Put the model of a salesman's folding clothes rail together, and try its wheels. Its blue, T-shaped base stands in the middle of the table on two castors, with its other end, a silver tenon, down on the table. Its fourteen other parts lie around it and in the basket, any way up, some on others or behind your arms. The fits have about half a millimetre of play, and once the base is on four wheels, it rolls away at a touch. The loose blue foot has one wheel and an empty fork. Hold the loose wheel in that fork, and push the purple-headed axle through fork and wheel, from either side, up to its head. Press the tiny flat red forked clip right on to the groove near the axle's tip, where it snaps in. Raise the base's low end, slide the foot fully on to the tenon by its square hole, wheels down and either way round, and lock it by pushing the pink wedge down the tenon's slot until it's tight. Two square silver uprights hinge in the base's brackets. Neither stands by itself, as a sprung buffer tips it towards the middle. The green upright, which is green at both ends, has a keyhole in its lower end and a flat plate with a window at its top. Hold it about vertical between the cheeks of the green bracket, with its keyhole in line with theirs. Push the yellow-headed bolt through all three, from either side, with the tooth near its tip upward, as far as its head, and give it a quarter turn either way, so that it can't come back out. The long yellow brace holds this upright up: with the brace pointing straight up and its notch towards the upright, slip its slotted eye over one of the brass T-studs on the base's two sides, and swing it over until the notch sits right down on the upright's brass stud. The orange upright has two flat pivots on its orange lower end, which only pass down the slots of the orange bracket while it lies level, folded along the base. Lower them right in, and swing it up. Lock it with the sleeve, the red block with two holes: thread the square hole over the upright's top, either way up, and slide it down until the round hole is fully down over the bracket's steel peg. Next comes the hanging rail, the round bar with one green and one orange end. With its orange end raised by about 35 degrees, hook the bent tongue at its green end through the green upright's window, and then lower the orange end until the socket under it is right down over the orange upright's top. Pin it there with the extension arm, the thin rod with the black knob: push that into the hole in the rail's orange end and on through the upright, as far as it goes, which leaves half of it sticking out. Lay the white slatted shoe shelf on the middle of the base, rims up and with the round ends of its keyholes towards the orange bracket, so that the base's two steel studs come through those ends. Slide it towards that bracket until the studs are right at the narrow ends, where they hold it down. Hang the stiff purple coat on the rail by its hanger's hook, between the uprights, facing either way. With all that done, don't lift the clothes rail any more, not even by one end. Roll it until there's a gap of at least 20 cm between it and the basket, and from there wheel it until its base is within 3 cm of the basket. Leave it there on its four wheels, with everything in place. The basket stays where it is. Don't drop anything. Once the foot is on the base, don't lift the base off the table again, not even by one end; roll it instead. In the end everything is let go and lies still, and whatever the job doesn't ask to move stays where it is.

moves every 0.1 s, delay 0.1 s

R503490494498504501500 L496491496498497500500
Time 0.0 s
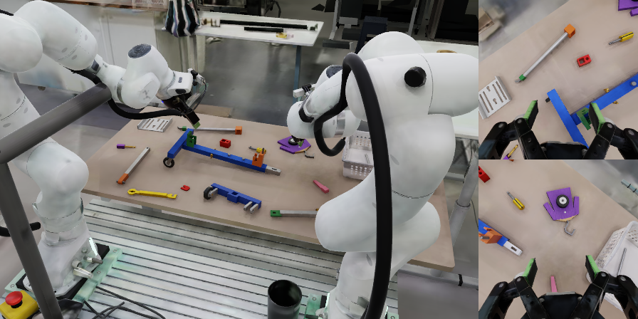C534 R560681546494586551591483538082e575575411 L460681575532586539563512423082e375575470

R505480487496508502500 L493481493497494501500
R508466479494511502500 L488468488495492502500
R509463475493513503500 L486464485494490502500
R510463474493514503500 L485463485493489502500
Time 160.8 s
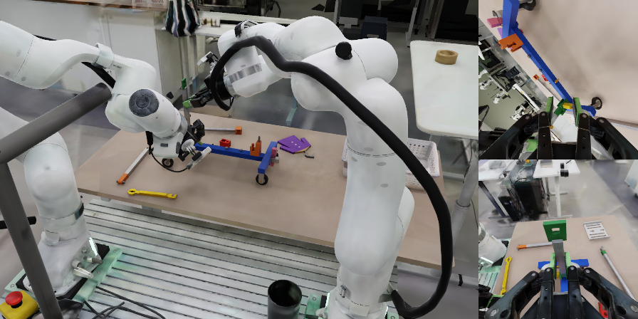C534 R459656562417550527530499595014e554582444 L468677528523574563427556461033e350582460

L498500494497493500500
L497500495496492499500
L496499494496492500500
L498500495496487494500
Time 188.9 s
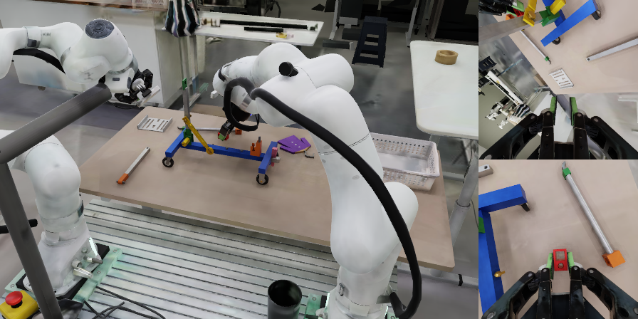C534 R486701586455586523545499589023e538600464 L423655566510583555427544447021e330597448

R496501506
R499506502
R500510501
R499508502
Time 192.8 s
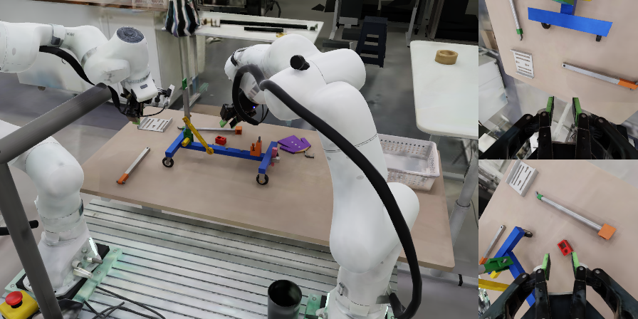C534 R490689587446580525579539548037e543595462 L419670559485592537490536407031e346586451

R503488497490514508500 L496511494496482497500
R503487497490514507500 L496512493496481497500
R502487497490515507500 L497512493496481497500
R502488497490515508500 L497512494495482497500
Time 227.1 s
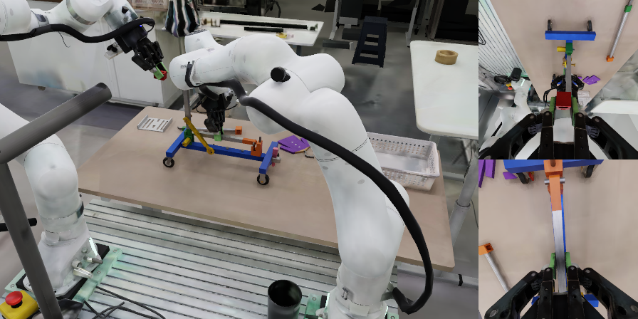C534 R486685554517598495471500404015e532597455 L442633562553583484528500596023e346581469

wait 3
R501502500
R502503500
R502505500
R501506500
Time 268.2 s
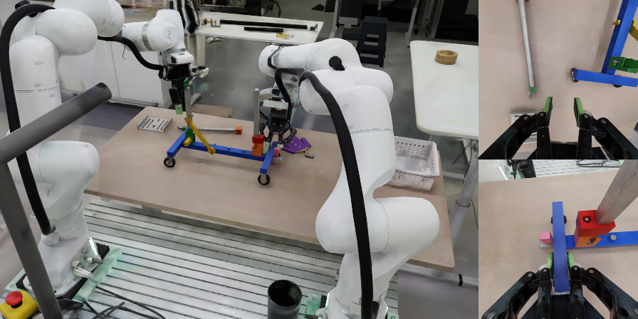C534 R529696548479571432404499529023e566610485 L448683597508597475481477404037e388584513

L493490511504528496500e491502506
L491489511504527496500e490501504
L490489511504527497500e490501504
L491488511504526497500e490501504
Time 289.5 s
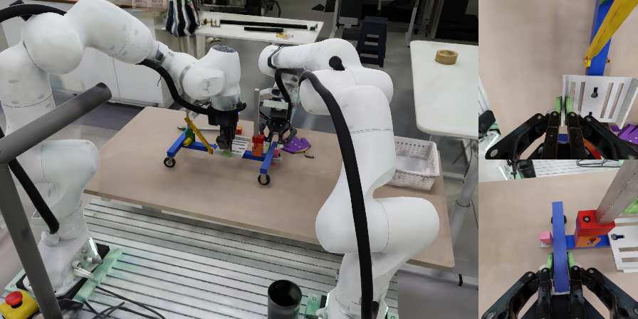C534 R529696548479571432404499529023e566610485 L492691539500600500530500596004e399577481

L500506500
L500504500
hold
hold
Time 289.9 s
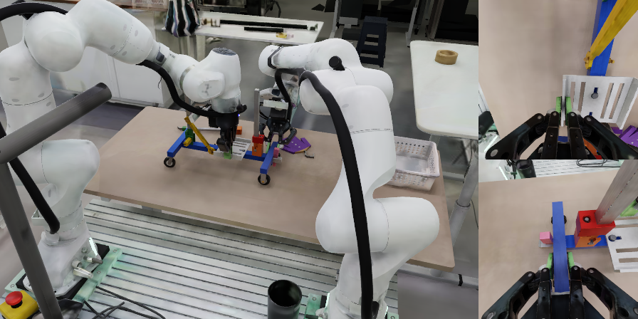C534 R529696548479571432404499529023e566610485 L493693539500600500529500596004e398577484

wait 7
L501501499
L503500499
L504500499
L505500498
L505500498
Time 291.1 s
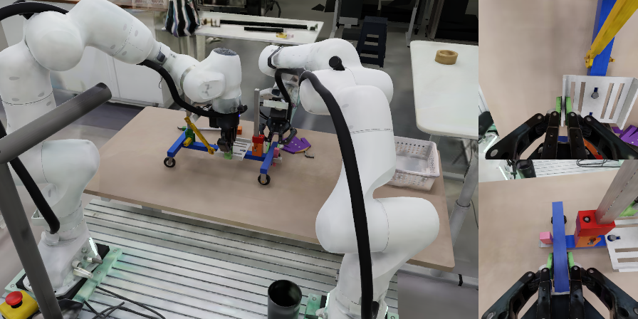C534 R529696548479571432404499529023e566610485 L493693539500600501529499596004e398577485

L506500498
L506500498
L506499499
L505499499
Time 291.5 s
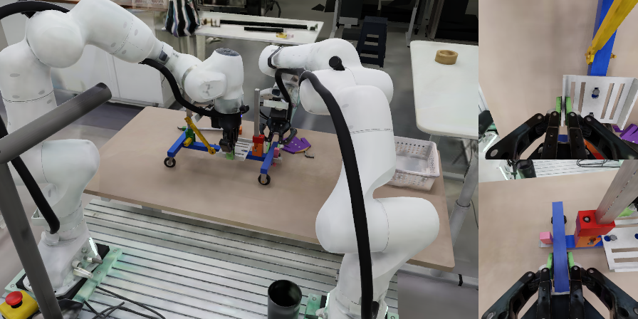C534 R530696548479571432404499529023e566610485 L495693538500600500529500596004e398578488

L506499498
L504499499
L503499499e499501509
L503499500e499501508
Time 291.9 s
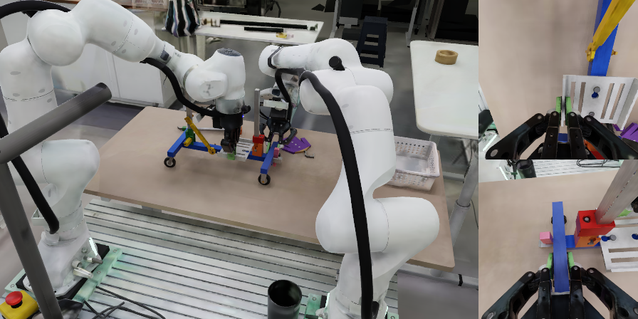C534 R530696548479571432404499529023e566610485 L496693538500600501529500596004e397578490

L503499500
L503499500
L502499500
L502499500
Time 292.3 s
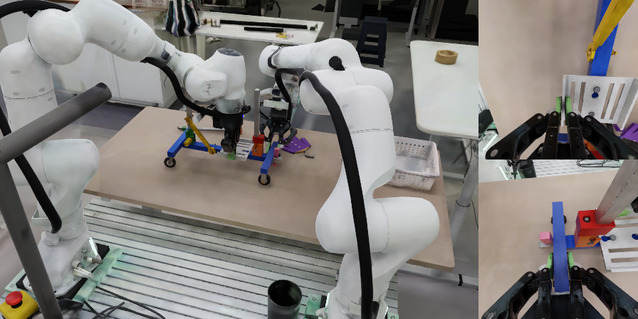C534 R530696548479571432404499529023e566610485 L496693538500600500529500596004e397578491

L502499500
R499501501500500500514 L502499500500500500514e499501505
R499501501500500500514 L502499500500500500514e499501505
R499501501500500500514 L501499500499499500513
R500500500500500500508 L497501501
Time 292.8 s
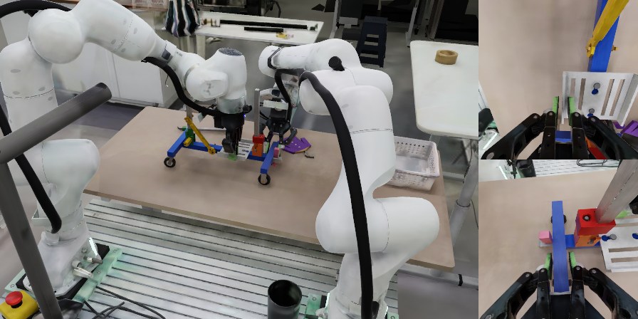C534 R529697548479571432404499529033e566610486 L497693538500600500529500596016e397578492

R500497500
R500498499
Re506499500
Re506499500
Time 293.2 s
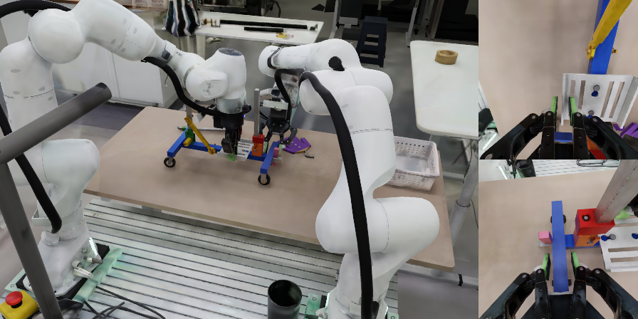C534 R529697548479571432404499529037e566611486 L496693538500600500529500596018e397578493

hold
hold
hold
hold
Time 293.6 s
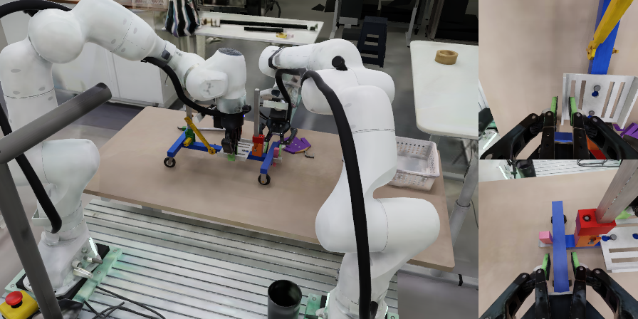C534 R529697548479571432404499529037e568611486 L496693538500600499529501596018e396578493

hold
hold
hold
hold
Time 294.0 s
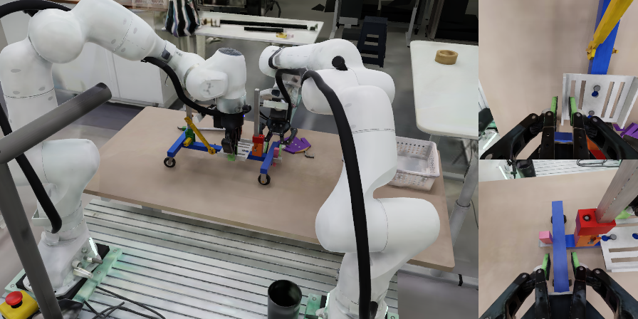C534 R529697548479571432404499529037e568611486 L496693538500600500529501596018e396578493

hold
R504490508 L500486501500501500512
R508480517500501499500 L500473501500501500512
R520466506502504497500 L498458507500507499509
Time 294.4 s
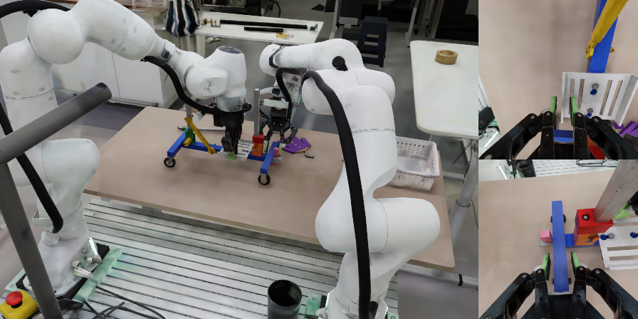C534 R530694550478571433404499530037e568609485 L496690538500600499529501596025e397578490

R529463490503507495500 L498454509500514498500
R533460475505509495500 L496458516498517496500
R532462473505510495500 L494467519497518497500
R526473477504509495500 L497482514498516497500
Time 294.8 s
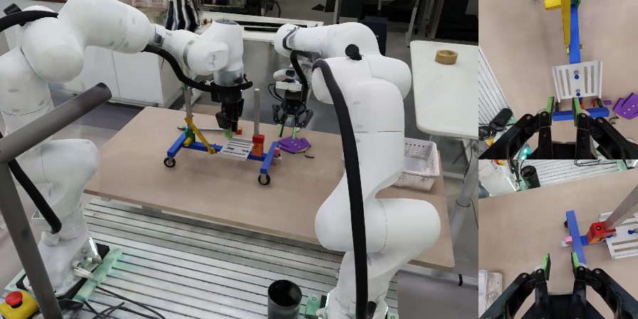C534 R542678546476576439408504540037e572599476 L495672544502600499548500588030e400577474

R522478482503507496500 L500489508499513498500
R519479485503506497500e508482474 L499494508500512498500
R513486490502503498500 L499495506500507499500
R514485489502504498500 L499497506499507499500
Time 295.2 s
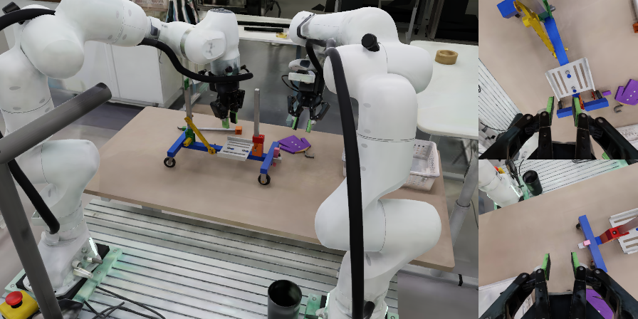C534 R551668539474580445413506549037e575587462 L494668548505600497564499577030e399577477

R516483488502505496500 L499499507500511499500
R522476484503506496500 L498498511500512498500
R515482488502504498500 L499498507500508499500
R513486489501504498500 L500499507500510499500
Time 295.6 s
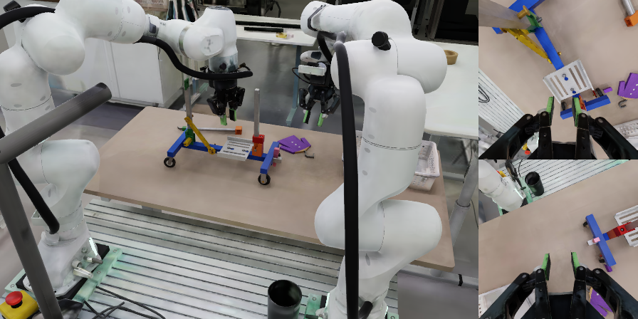C534 R558659534474583450418508556037e577582453 L493668552505600496574499568030e398577480

R517485489502505497500 L499499511500516499500
R516484489502504498500 L499499510499511498500
R505491493 L498499511499511498500
R497504501 L498499511500517499500
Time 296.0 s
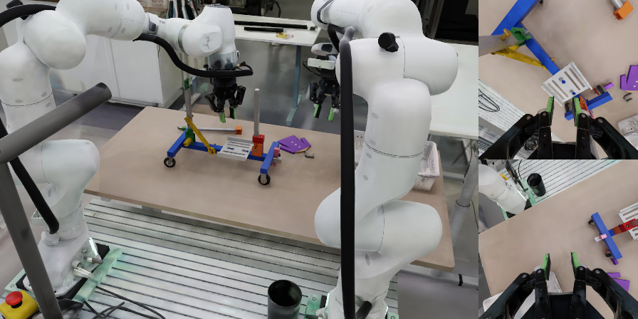C534 R564653530474585454421509561037e577579445 L492668555506600494584498553030e397577486

R499504503 L498498515500519499500
R501498501 L497499517499518498500
R501497500 L497499517499518499500
L497499514499519500500
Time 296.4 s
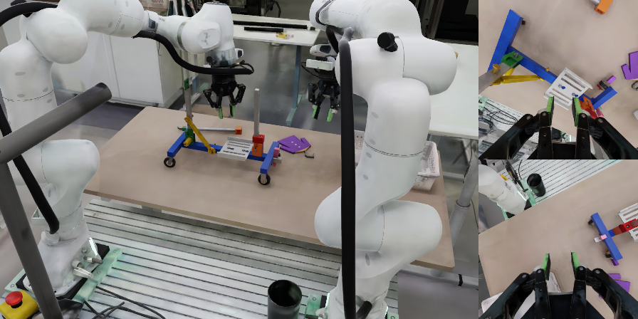C534 R563654531474584453421509561037e577579446 L491668562506599492596497529030e395578493

L498499515499519500500
L497499517499519500500
L497499516500519501500
L498498515499518501500
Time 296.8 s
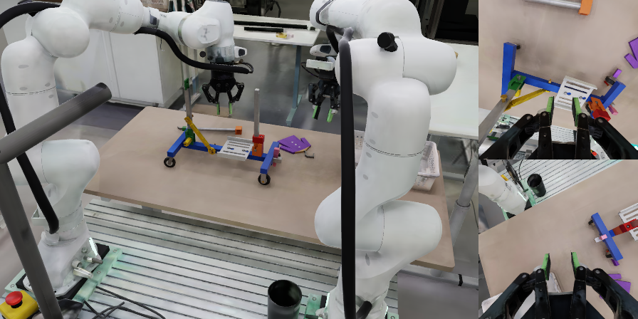C534 R563654531474584453421509561037e577580446 L489668568503599489600497500030e393581504

L498499515499518501500
L497499517499519501500
L498499517500519502500
L498499516499519502500
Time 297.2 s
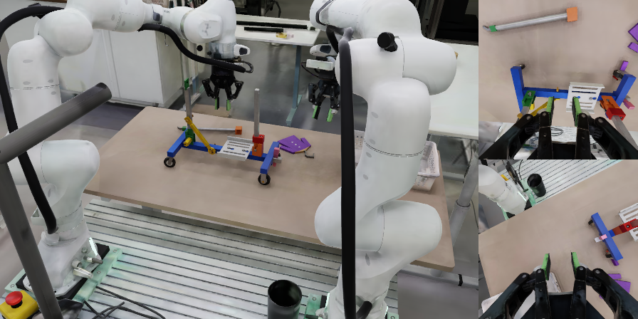C534 R563654531474584453421509561037e577580446 L488668575498599488596499473030e392585514

L498499515499519503500
L497499516499518503500
L498499516499518503500
L498499515498519504500
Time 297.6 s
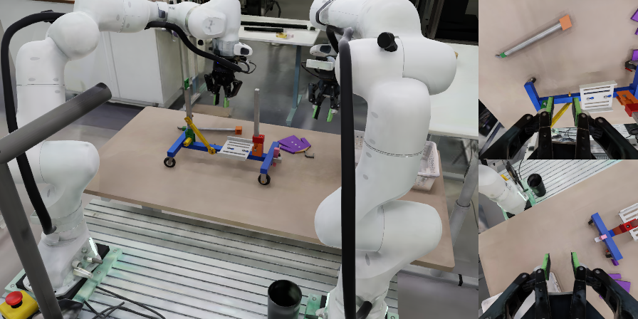C534 R563654531474584453421509561037e577580446 L486668582491599488585502447030e394591522

L498499515498519504500
L499499515498518504500
L498499515498518505500
L498498515498518506500
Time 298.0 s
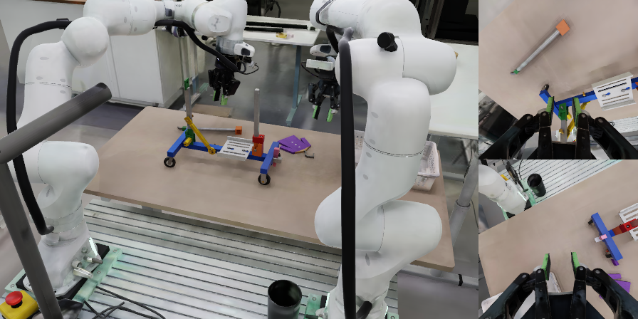C534 R563654531474584453421509561037e577580446 L484668589482598489567504426030e399597529

L500499515498518505500
L499498515498518505500
L497500515498518506500
L499502514497518506500
